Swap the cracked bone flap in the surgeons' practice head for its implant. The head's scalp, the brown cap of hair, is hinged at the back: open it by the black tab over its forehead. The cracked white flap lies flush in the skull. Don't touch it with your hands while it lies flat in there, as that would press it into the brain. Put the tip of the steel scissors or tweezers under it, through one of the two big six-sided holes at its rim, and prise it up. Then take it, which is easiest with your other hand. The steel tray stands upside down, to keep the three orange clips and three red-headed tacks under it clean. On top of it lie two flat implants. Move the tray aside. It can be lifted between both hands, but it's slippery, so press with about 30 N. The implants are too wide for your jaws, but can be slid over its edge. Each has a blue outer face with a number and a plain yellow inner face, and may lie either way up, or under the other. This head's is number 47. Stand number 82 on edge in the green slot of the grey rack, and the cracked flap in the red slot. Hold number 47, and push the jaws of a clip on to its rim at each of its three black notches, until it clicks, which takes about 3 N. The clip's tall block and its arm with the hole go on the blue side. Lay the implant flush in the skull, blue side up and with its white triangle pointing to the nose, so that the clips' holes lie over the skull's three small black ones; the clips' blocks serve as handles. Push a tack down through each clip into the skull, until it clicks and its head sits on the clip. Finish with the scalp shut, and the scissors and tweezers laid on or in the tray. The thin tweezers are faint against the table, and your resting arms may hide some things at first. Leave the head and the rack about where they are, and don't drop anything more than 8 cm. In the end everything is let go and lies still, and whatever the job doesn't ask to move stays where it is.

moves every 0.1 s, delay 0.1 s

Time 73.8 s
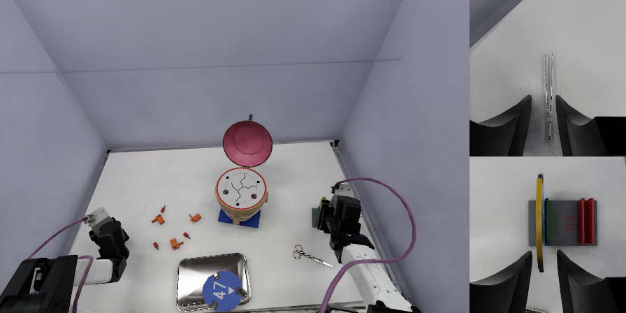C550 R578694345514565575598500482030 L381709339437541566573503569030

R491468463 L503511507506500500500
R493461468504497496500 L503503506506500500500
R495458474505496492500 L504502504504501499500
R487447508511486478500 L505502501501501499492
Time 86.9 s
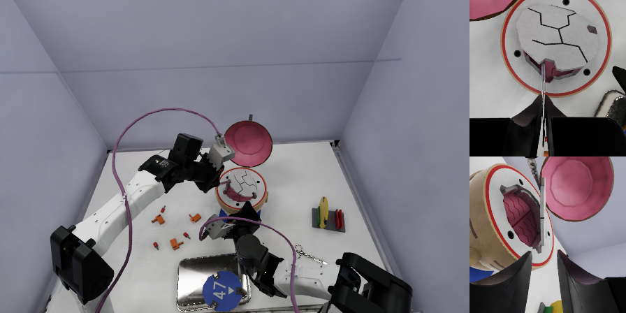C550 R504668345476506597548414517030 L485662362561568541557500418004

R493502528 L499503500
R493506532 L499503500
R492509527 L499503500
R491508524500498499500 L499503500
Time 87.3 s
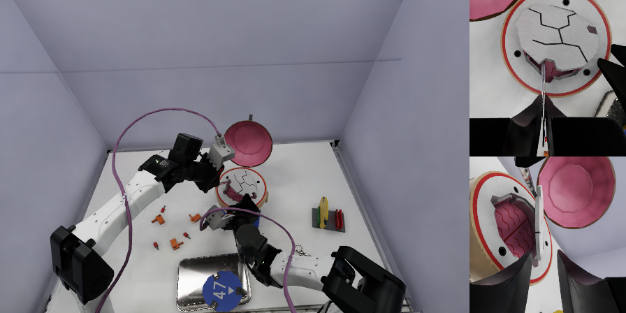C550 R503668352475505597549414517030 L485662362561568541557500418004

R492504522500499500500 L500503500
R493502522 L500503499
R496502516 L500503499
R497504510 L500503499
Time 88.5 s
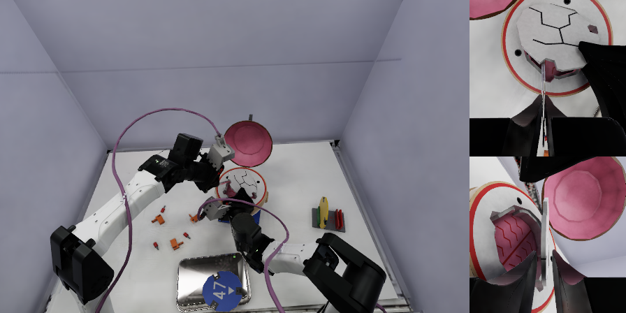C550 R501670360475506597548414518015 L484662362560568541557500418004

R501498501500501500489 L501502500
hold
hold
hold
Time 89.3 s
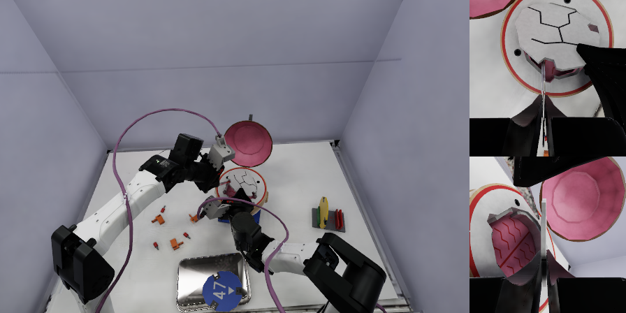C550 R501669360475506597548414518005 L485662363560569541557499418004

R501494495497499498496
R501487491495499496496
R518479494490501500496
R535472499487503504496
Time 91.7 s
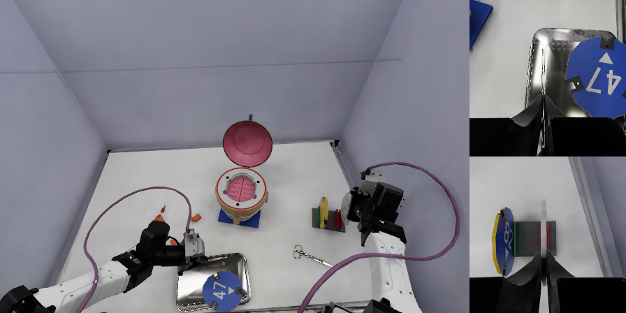C550 R595677349516561578598499480005 L476696311589544515517498402004

R498507502 L498518492501503499497
R498508501 L499509493502503498497
R498508500 L500501495503503498497
R498507500 L500502494503503498497
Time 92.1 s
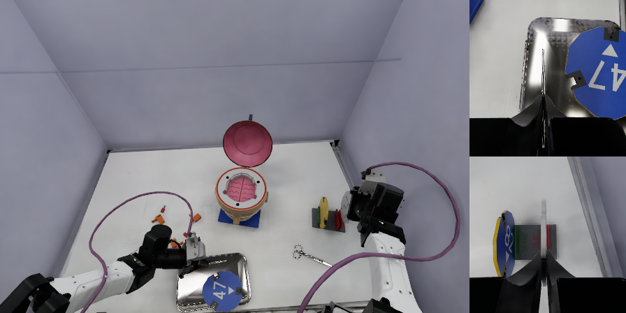C550 R595677349515559579598500481005 L476701310589544514517498401004

R500503500 L499503492502504499497
L499503493502503499497
L499503493501503499497
L499501495
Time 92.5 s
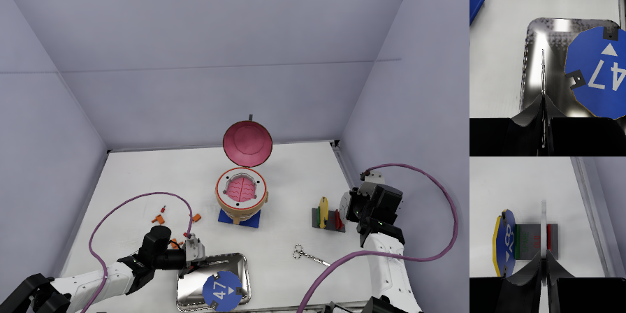C550 R595678350514559579598501482005 L476701310589543514516499401004

L499500497
L499500498
hold
hold
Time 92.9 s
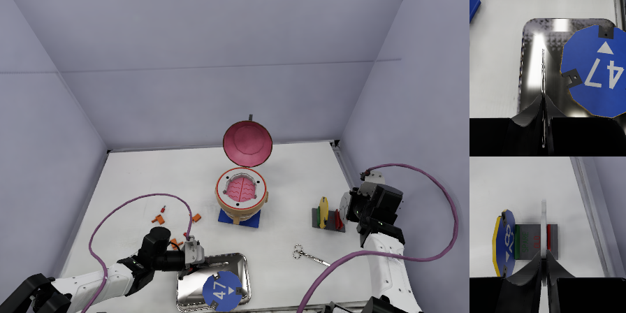C550 R595678350514559579598501482005 L476702309590542512514500401004

hold
R500503501500501499496 L500500499499500501531
R501506502 L500500499499500501531
R501510503501501499496 L500500500499500501526
R500513504
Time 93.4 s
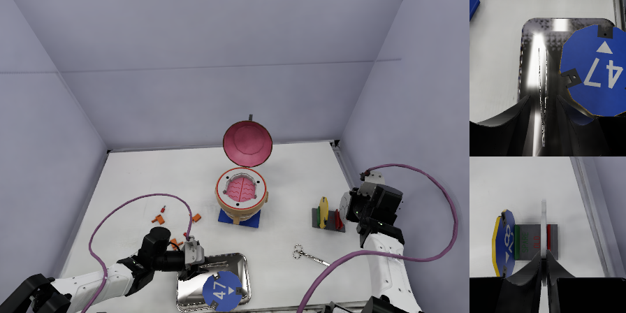C550 R595679350514559579598501482005 L476702308590543512514499401032

R500515504 L497492496497500502500
R500514504502500498496 L496484491494500504500
R500517502501500498496 L496471492494500504500
R499520500500500499496 L499460498496499503500
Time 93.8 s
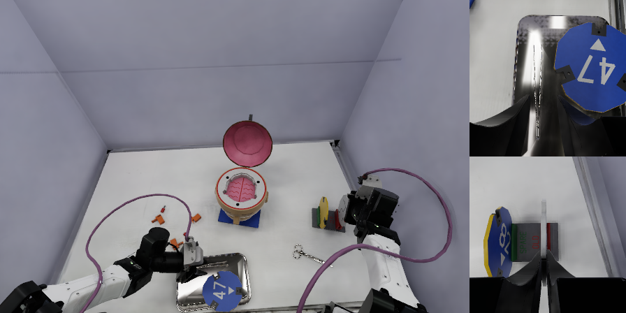C550 R595684350515559579598501481005 L474700307589544511513497401033

R500513501 L499463510487489506520
R500506502 L496473518477480510520
R500500503 L494490529466468515515
R499500502 L491505535458460518500
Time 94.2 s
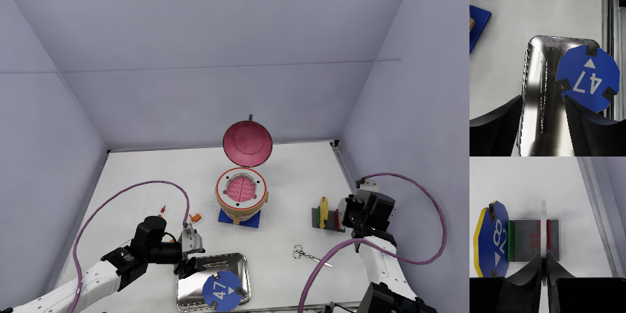C550 R595688349515560579598501481005 L475686310587547514520490403052

R499501502 L489516538455454520500
R499501501 L486520540455450521500
L484518541458447521500
L483516542461445521500
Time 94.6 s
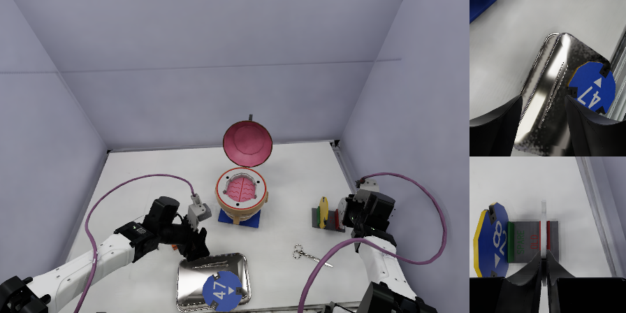C550 R595688350515559579598501481005 L474688320572567520557461427052

L480517541465443522500
L478518540467442523500
L475520540471440524500
L473521540473439525500
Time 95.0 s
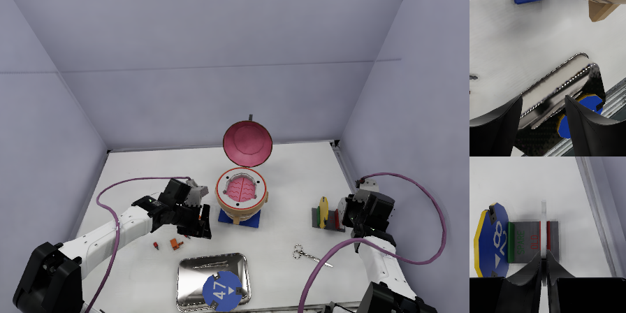C550 R595688350515559579598500481005 L471692333547585523588458477052

L468523539478438526500
L465524538481438528500
L465524535486443527500
L466522534490448526500
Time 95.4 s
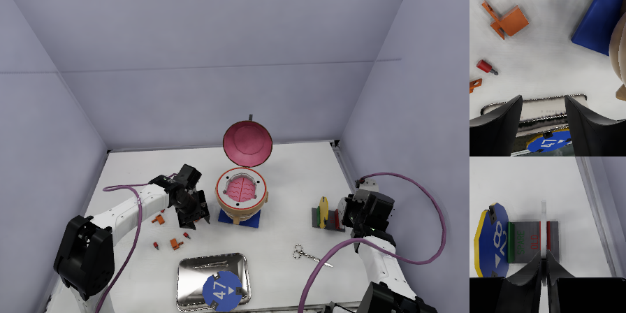C550 R595688350515559579598500481005 L466698345517597518591477534052

L472518527494461521500
L477514521497472517500
L481508513499482512500
L484504507500489510500
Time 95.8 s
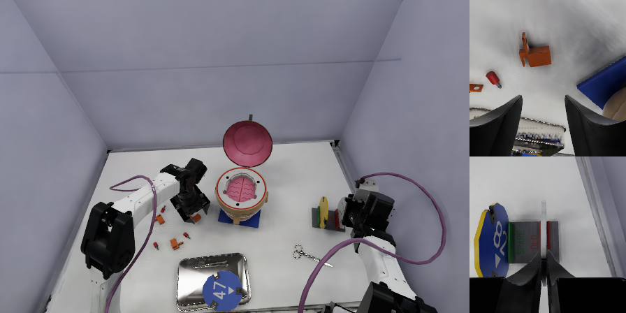C550 R595688350515559579598500481005 L462703353498599513577493564052

L486503505500492508500
L488502505501494507500
L489503506501495506500
L490503506501496506500
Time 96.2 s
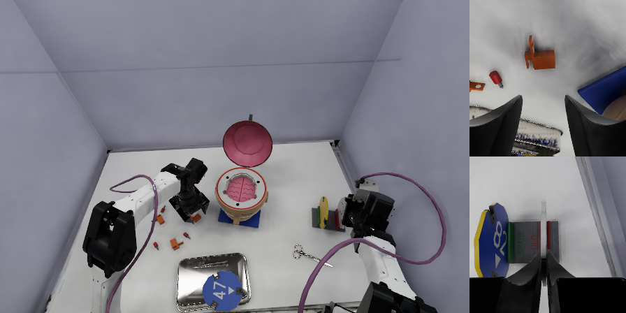C550 R595688350515559579598500481005 L461703353494599512574496567052

L491503505501497505500
L493503504500498504500
L496501501
hold
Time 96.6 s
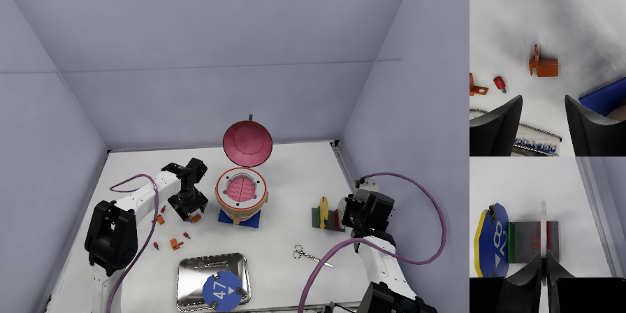C550 R595688350515559579598500481005 L459704354490599513572498569052

hold
hold
hold
hold
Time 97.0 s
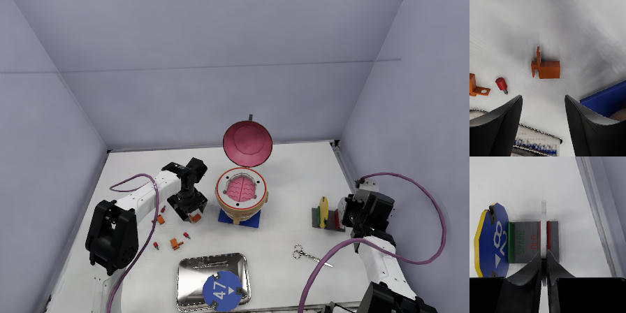C550 R595688350515559579598500481005 L458704355488599512571500570052

R500501500499501500526
R501501499499501500526
R496497486497500501523
R493494472495500503500
R490485461495500503500
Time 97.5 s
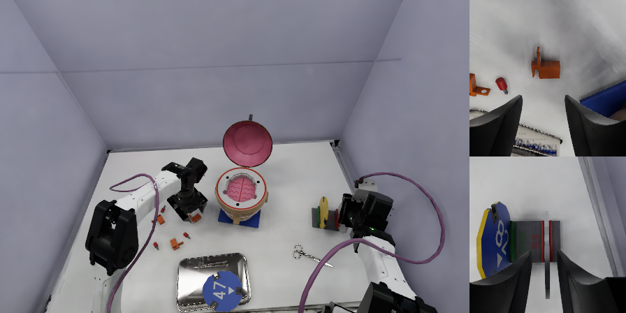C550 R594689349514560579598501482030 L458704355488599512571500570052

R490476457497500501500
R492475454497504502500
R492480452495508504500
R479493452491515507500
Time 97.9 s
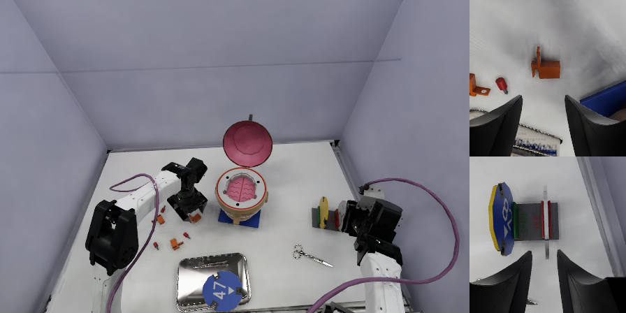C550 R592681338517560578598500479030 L458704355488599512571500570052

R467501453489521510500
R450506468485513509500
R440510480482503508500
R438512489477494504500
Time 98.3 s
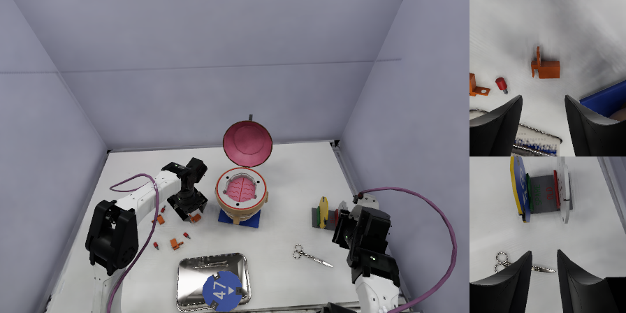C550 R579680328517567572596504474030 L458704355489599512571500570052

R439506495476489501500
R438502495477485496500
R437500492479483492500
R437499484482482488500
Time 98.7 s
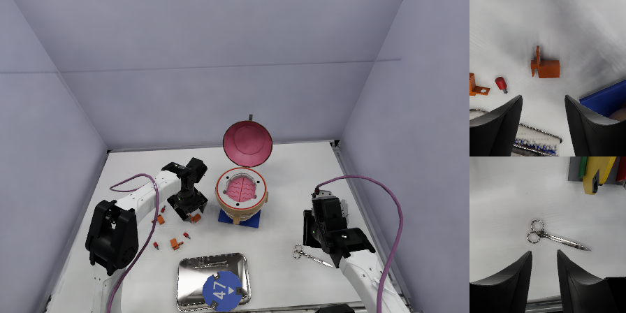C550 R556686326503584554600500495030 L458704355489599512571499570052

R438498480484481485500
R441498473487481482500
R444498469489480480500
R447498461493479477500
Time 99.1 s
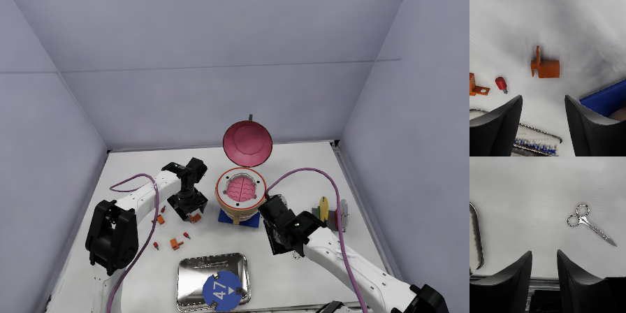C550 R531688319500592539596488526030 L458704355489599512571499570052

R450497457496478476500
R454497451500476474500
R458496448504476474500
R465496443509475474500
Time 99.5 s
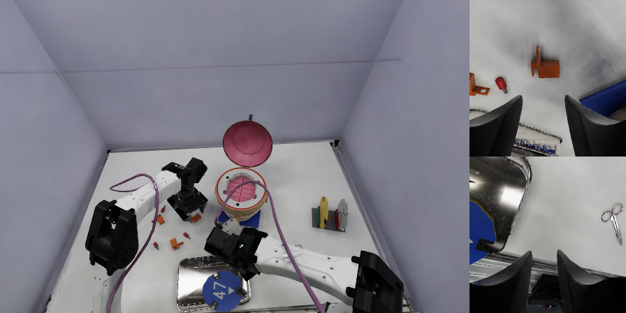C550 R510690303508593535578472557030 L458704355489599512571499570052

R469495440514474475500
R478498445524473475500
R482499452534472475500
R489504469544472478500
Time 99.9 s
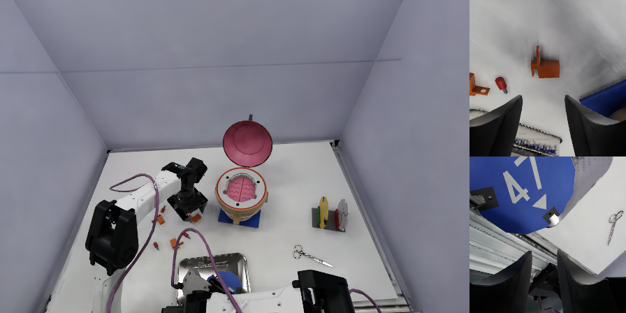C550 R497694279513586549546451574030 L458704355489599512571499570052

R491505484551471481500
R494503501550472487500
R492500510547472490500
R493494513537478493500
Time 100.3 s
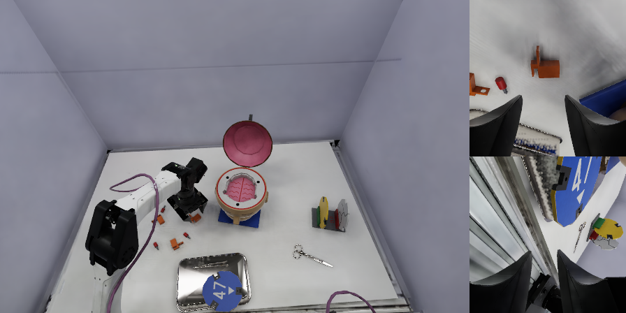C550 R495704268506558582512419557030 L458704355489599512571499570052

R497491513528483493500
R498486511519489494500
R498482510513493496500
R499481509510495497500
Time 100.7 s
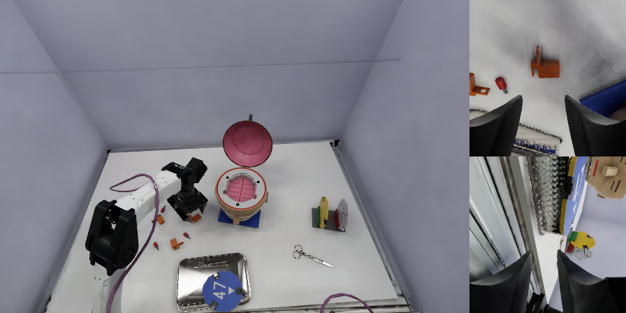C550 R494707269495539592502408539030 L458704355489599512571499570052

R500483508508496496500
R501484507507497495500
R501484507507497495500
R501486506506498495500
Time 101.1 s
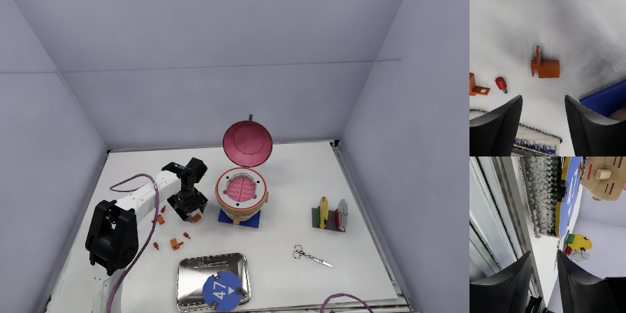C550 R493706270492536593502407536030 L458704355489599512571499570052

R501488505505498496500
R502492503503499497500
R501495502
R501498501
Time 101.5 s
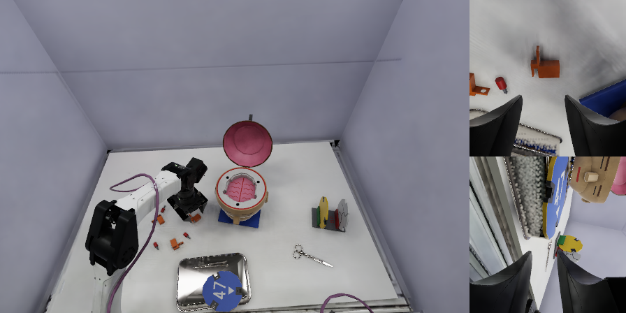C550 R493703271491532594499405532030 L458704355489599512571499570052

hold
hold
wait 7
R497505508 L499510503494501493500
R494509518499500501500 L499520506487502486500
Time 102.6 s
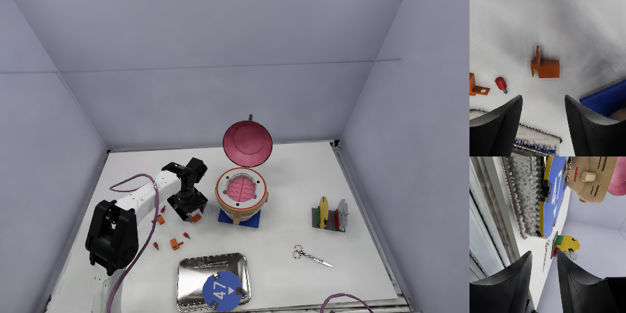C550 R493702271491531595498405531030 L458704355489599512572499570052

R494510523 L496528509488501487500
R495508527 L493534509490500491500
R496504524 L496533499492501496500
R500500500500500500500 L500500500500500500500
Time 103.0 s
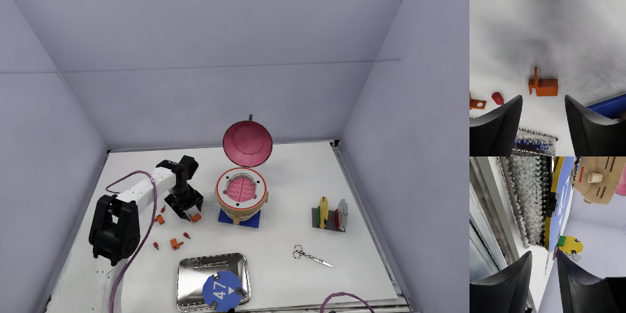C550 R493705276494532595498405532030 L455710358499600504569498572052

R500500500 L500500500500500500500
R499498496 L499498500
R500499497 L500498501
R500500497 L500498501
